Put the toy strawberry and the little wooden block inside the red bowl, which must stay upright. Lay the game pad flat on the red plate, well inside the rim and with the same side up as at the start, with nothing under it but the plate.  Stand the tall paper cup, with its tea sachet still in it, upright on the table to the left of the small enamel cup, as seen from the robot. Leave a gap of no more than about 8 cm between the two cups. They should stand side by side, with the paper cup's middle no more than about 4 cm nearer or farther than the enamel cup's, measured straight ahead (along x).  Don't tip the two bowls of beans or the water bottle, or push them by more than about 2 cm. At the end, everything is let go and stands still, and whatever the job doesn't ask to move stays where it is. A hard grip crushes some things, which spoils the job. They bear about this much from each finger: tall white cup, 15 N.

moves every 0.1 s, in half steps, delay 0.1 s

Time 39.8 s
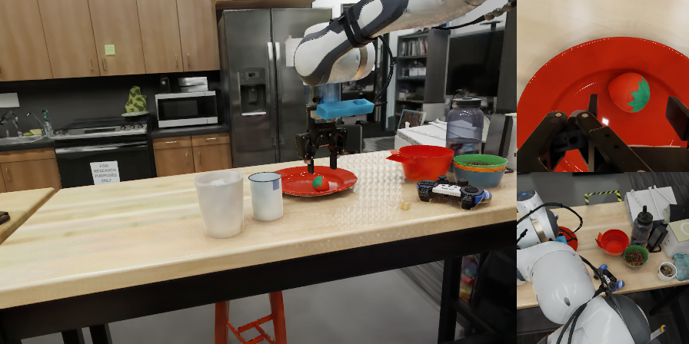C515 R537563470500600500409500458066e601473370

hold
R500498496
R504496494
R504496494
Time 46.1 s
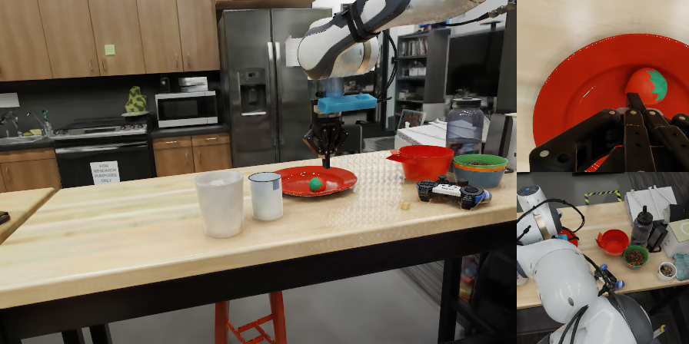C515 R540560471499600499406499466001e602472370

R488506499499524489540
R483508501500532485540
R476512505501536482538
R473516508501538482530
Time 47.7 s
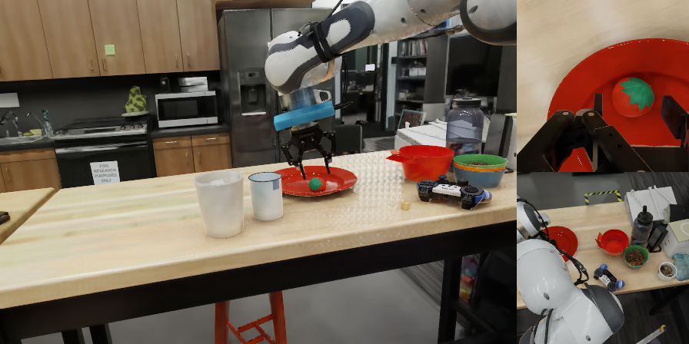C515 R534565468521598494404521516059e591481376

R498532514506506495500
R497532512507506497500
R497534512507504497500
R496530511508504498500
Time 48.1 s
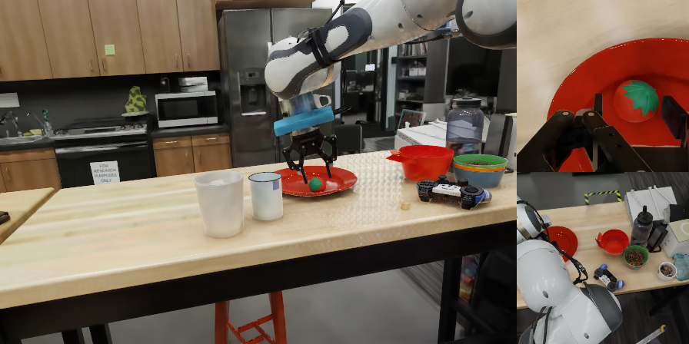C515 R535568468522597493404523517059e590482377

R496532511508504498500
R498532510508504498500
R498532510508504498500
R498528510508504498500
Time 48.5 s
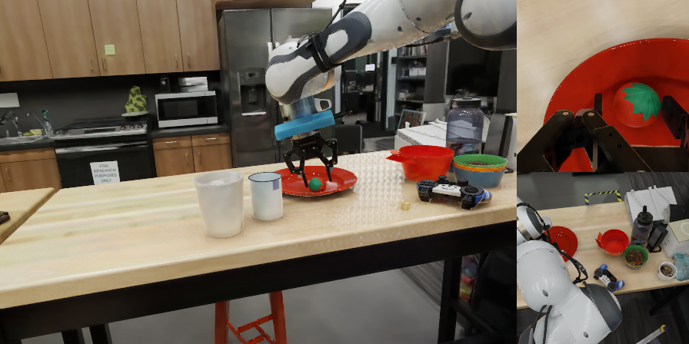C515 R535571468522597493404523517059e590482377

R496524511508504498500
R494518511508504498500
R494516511508504498500
R494516511508504498500
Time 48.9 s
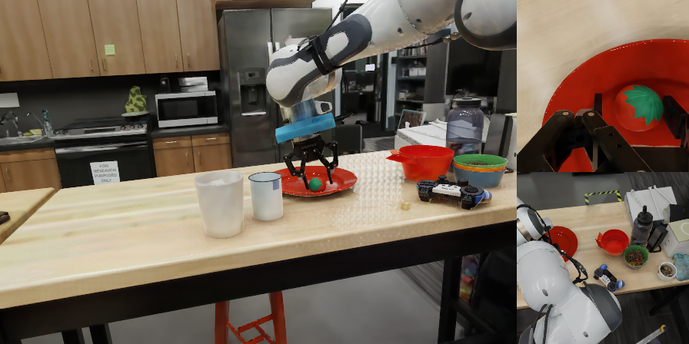C515 R536572468522597493404523517059e590482377

R494516511508504498500
R495514509505504497500
R495510504
R497506503
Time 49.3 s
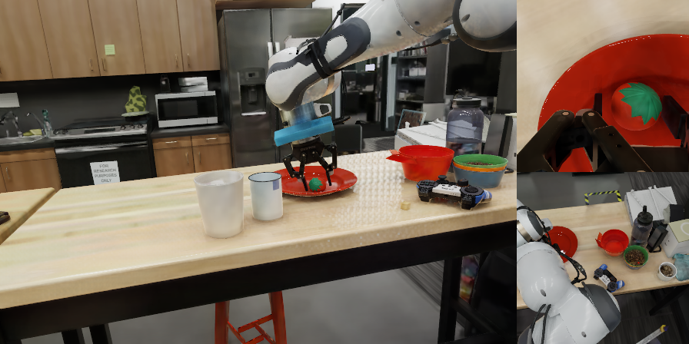C515 R535573469523597495405523519059e589482377

hold
hold
R501496502
R500496500
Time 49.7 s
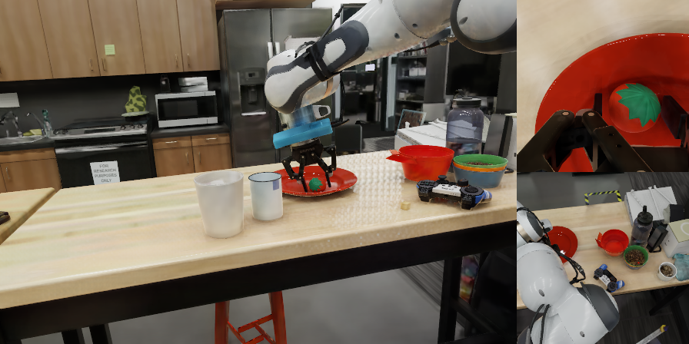C515 R535574469523597495405524520059e588483377

R498496501
R498496501
R498496501
hold
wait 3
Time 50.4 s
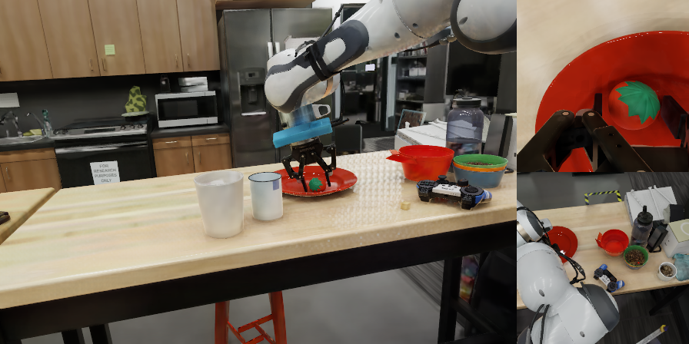C515 R535574470523597496405524520059e588483377

hold
R501500497498500501460
R501500497498500501460
R501500497498500501460
R501500497498500501460
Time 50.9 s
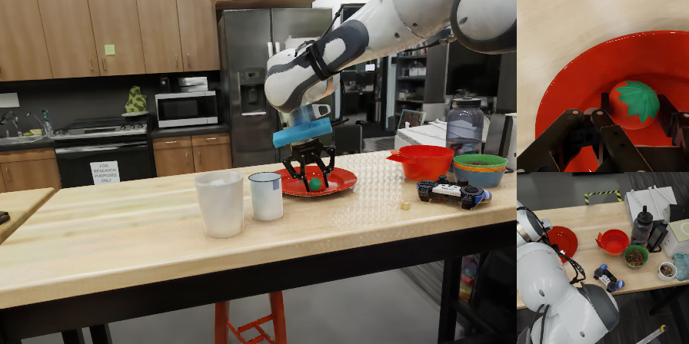C515 R535574470523597496405523520045e588483377

R501500497498500501460
R501500497498500501460
R501500497498498501460
hold
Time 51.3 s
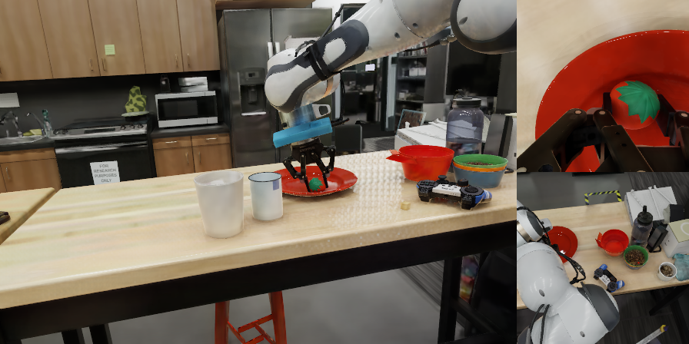C515 R535574470523597496405523520044e588483377

hold
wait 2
R506480499
R513460500
R520434504
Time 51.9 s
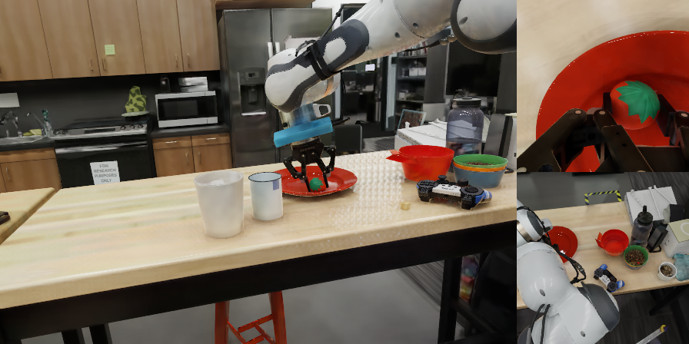C515 R535573470523597495405524519044e589483377

R527412505
R520428506
R514452502
R507480501
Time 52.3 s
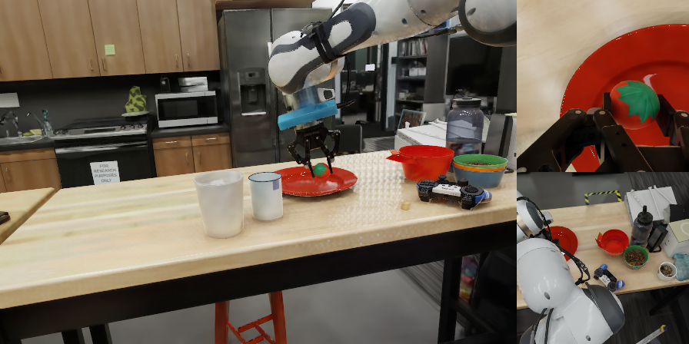C515 R538563470523597494405523519044e591481376

R503496501
hold
hold
R519494509500494500490
R538486515498488501490
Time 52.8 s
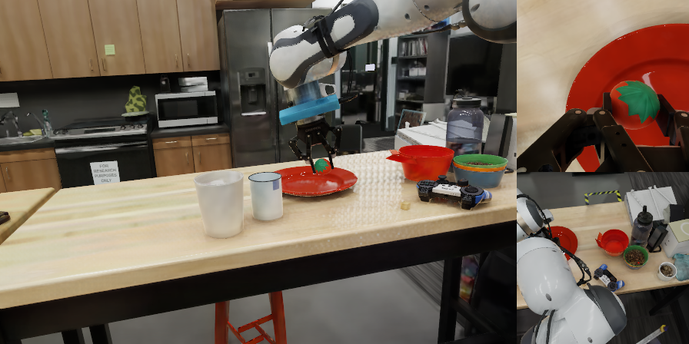C515 R539561470522597494404523519044e592480376

R564478523495480504490
R581468528494474507490
R586466524493474508490
R590466518493474508490
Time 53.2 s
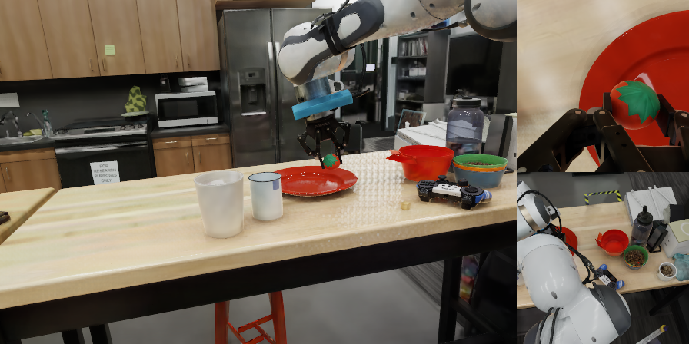C515 R547559475522597494403522508044e594479376

R587468512491474509490
R586472509492472510490
R587476508492472510490
R591478506492472510490
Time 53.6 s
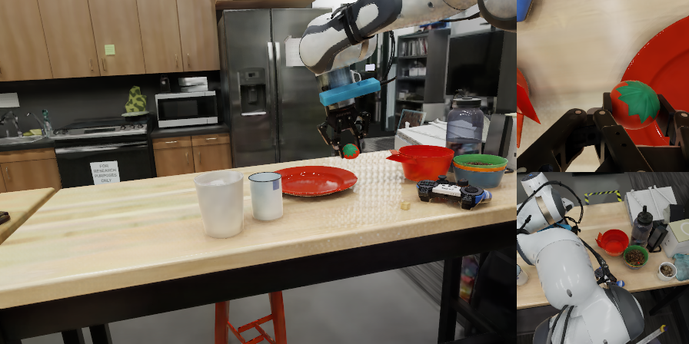C515 R560555479520598493402519494044e600477376

R589480507493474510490
R591482506493474510490
R590484504493474510490
R588486505494474511490
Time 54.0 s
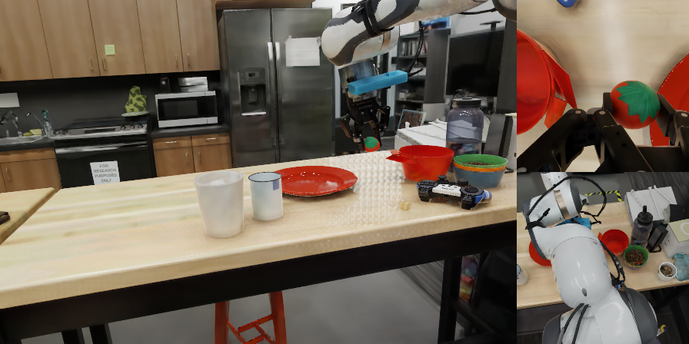C515 R574552482517598492403515480044e605475376

R590488504494476511490
R590490504496476511490
R588490505496476511490
R588494505496476511490
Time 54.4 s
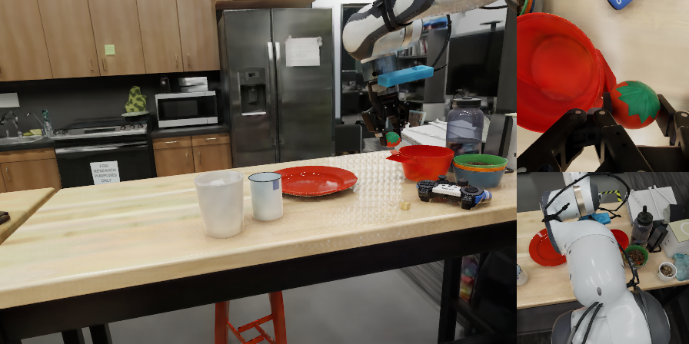C515 R589550485515598490406511467044e610473376

R588498505496474511490
R588500505498474510490
R584516505498474510490
R581530504499474512490
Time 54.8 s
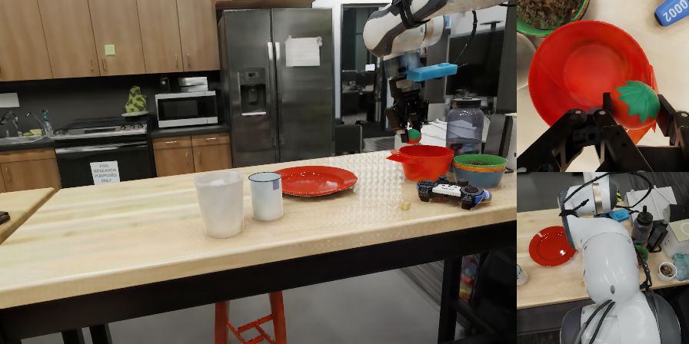C515 R603550486513598488411506455044e613473376

R562534504501480511490
R544550504502484510490
R528556503503486507490
R517558503504488505490
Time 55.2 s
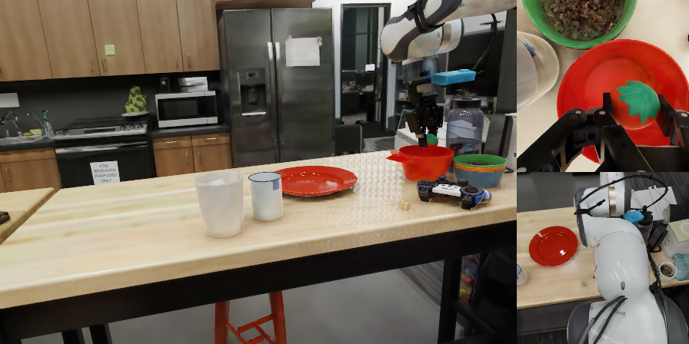C515 R613555486510599486416501446044e616473377

R509546505504492505490
R504540505504494505490
R501536506506496504490
R501534506506498504490
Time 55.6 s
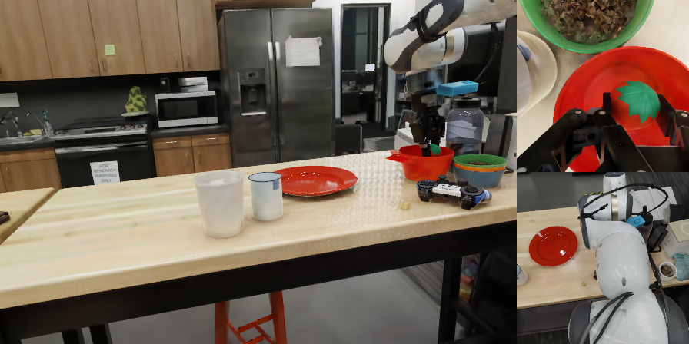C515 R615561485509599486419499442044e617473377

R499532507506498504490
R499530507506498504490
R500522509505500502490
R500520509505500502490
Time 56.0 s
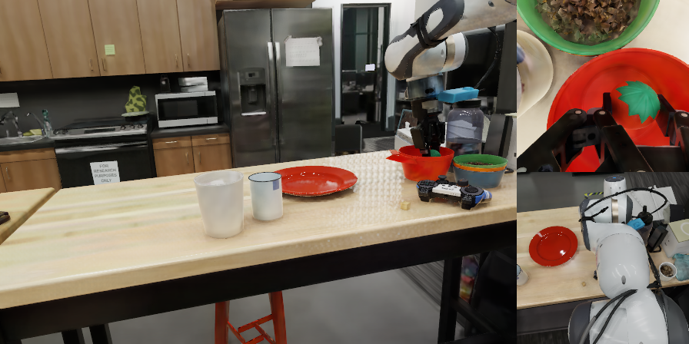C515 R615565485509599486420499441044e617473377

R498522510505500502490
R498524510505500502490
R496520511506500504514
R496516511506500504512
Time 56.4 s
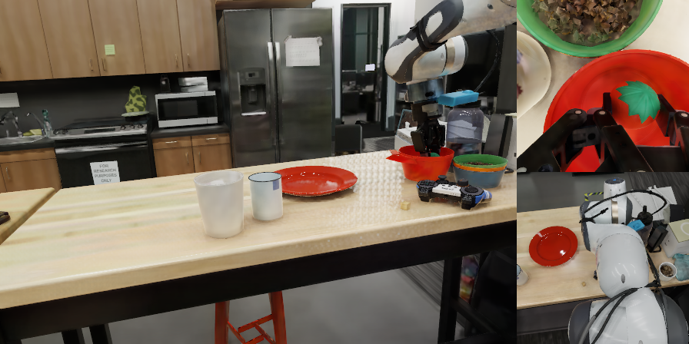C515 R615567485509599485420498440044e616473377

R496510511506500504512
R498508510505500502506
R498506510507500501500
R499506507
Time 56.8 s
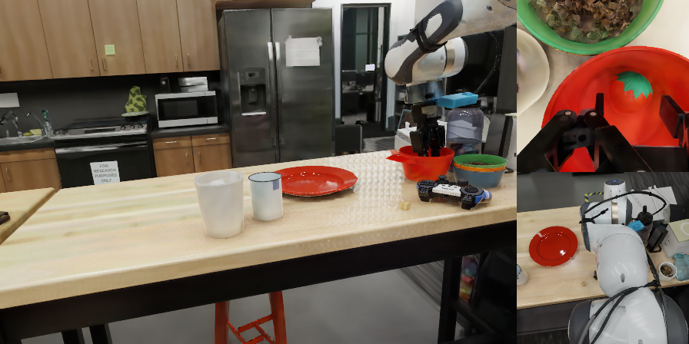C515 R615568485508599486420498440056e616473378

R499504503
hold
hold
R499496498
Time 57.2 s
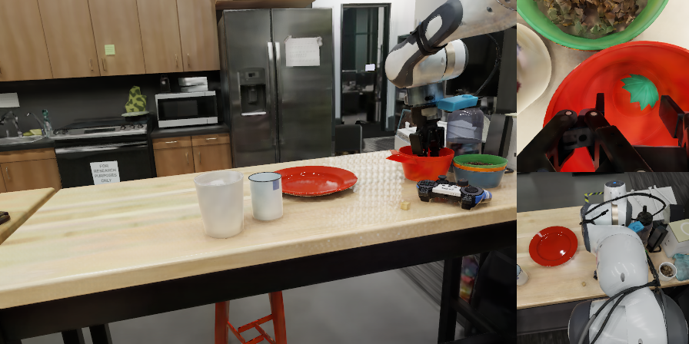C515 R615569486508599488420500440055e616473377

R499496498
R498496496
R500496496
R501498497
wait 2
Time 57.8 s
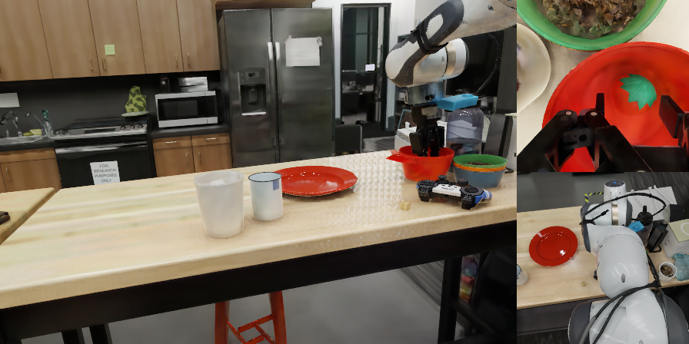C515 R615568486508599489420499440055e617473377

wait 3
R498478501
R496456502
R487426495
R481402487500502500500
R466398465501502502500
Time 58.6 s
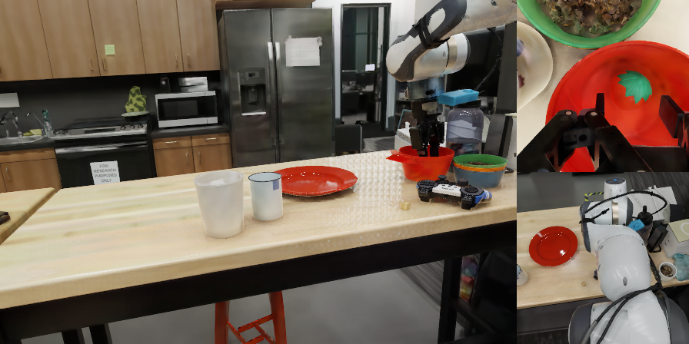C515 R614564486507599490420500440055e617472375

R455406446
R447436428500504500480
R443466414500504500480
R446490408501504497482
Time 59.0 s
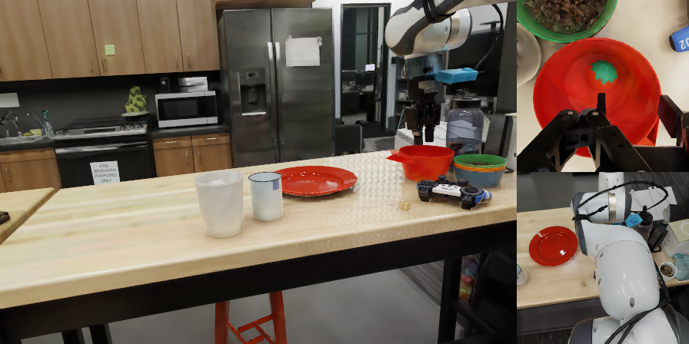C515 R606551481504600492420498440048e619468367

R453508407501504497492
R454516411
R457520412505502497500
R456522415505502497500
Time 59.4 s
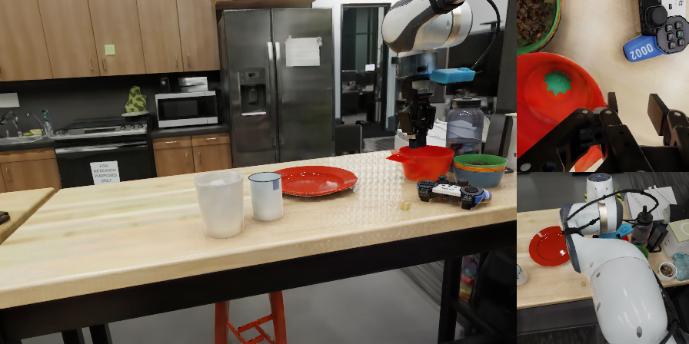C515 R597551468503600492420497441035e621464357

R456522415508504498500
R456520415508504498500
R459522416508504498500
R459524416506504499500
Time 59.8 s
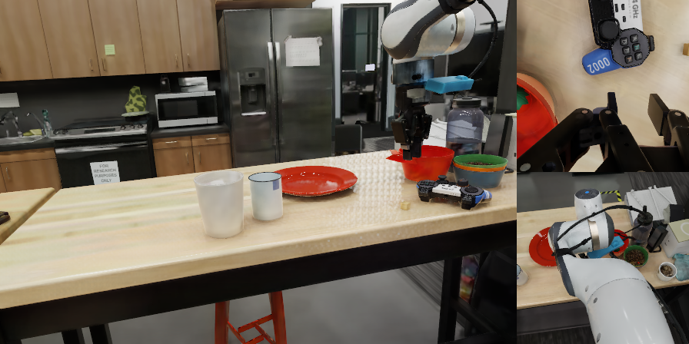C515 R589554456502600494419498441035e623462348

R460524419506502499500
R464526426506502499500
R468526436506504499500
R476526447506504499500
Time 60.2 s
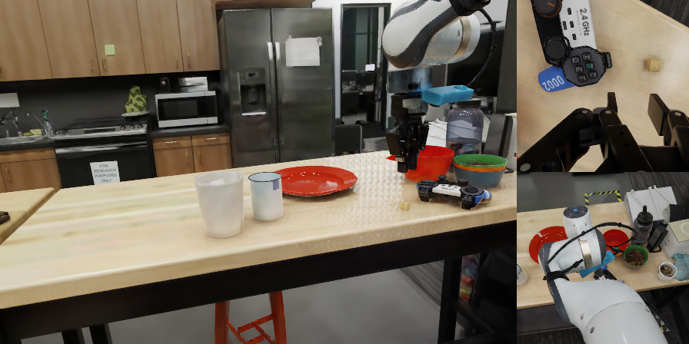C515 R581558444501600496419498441035e626461340

R485518463506504499500
R490518474506502499500
R495518480
R496518486
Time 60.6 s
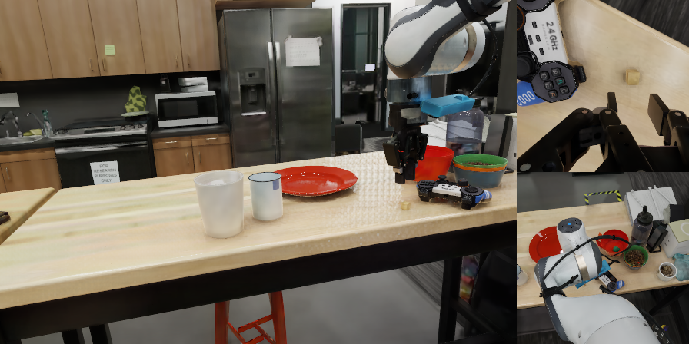C515 R578562438500600498419499442035e628461335

R497518488
R496514491504502498500
R497508495
R499508498
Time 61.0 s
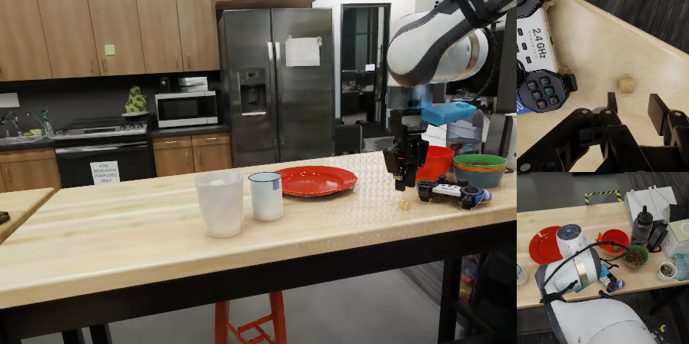C515 R577565436500600498419499442035e628461334

R503510501
R503512503
R503508503
R503504505
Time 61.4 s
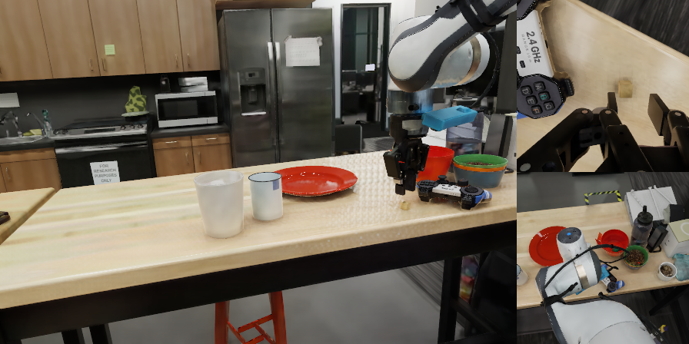C515 R577567435499600499419499442035e628461334

R503500505
R503498505
R503498505
R501498506
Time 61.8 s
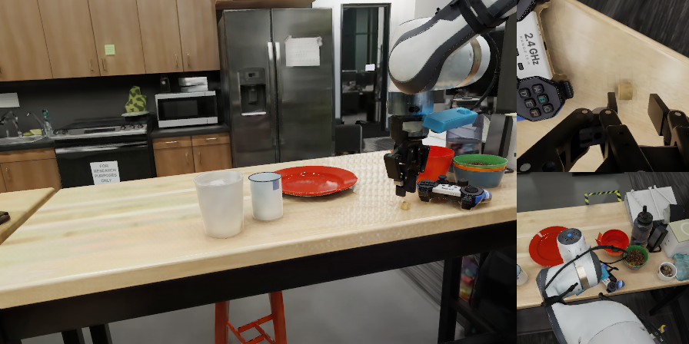C515 R577568435500600499419499442035e628461334

R501498506
R501498506
R502498504
R502498504
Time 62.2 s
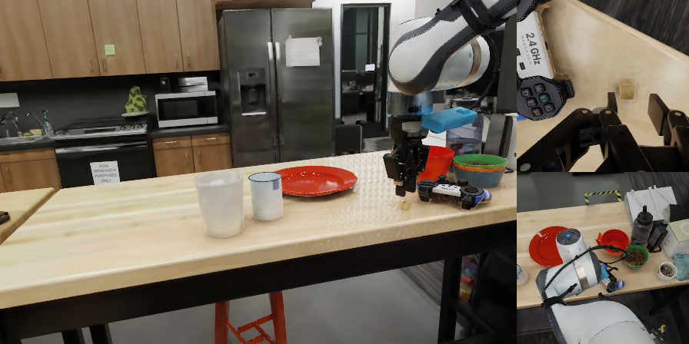C515 R578568435500600500418500442035e628461334

R500498504
hold
R499498503
hold
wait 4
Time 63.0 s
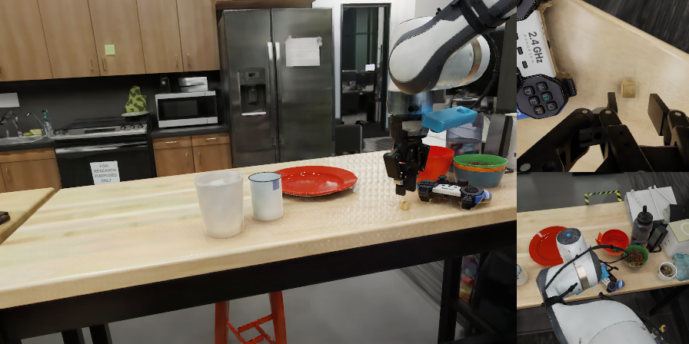C515 R578567436500600500418500442035e628461335

R500516500498500501500
R500526500
R500530500
R500534500
R499534498
R498534496
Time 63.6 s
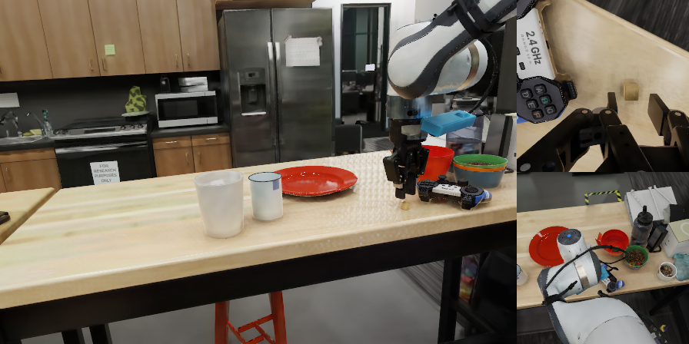C515 R578570436501600499418500443035e627461336

R498532496
R500526496
R500524496
R500526496
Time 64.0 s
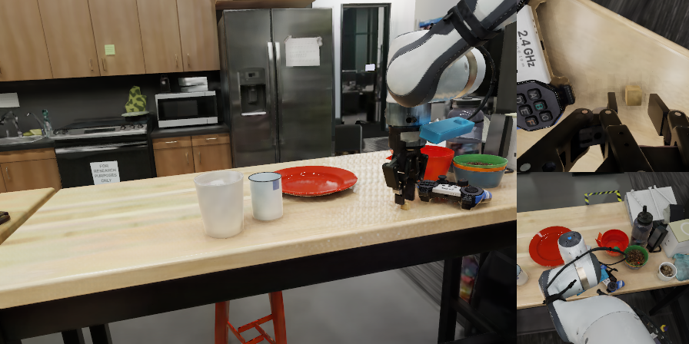C515 R578573436501600499418500443035e627461338

R499522494
R499518494
R499514494
R499510494
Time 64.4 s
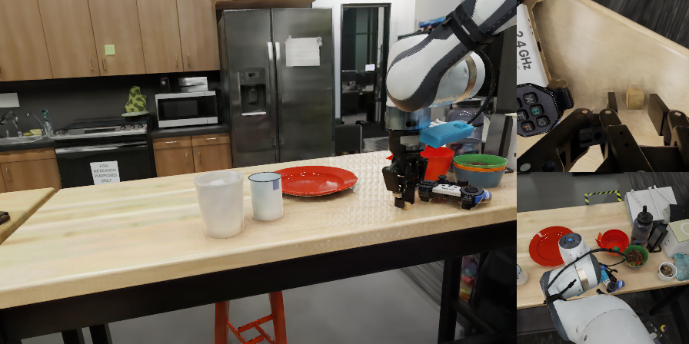C515 R578575436501600499418500443035e626461339

R500510496
R500508496
R500506496
R498502496
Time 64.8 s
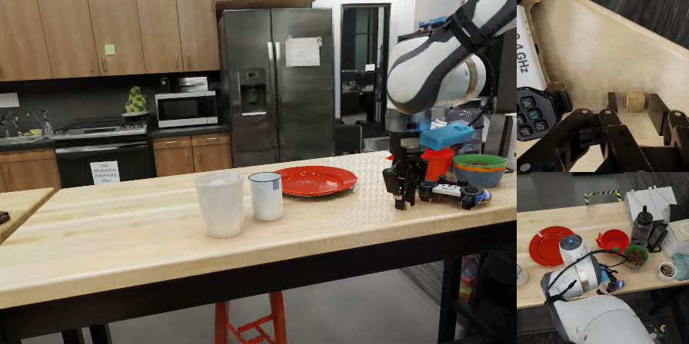C515 R578576436501600499418500443035e626461339

hold
hold
hold
hold
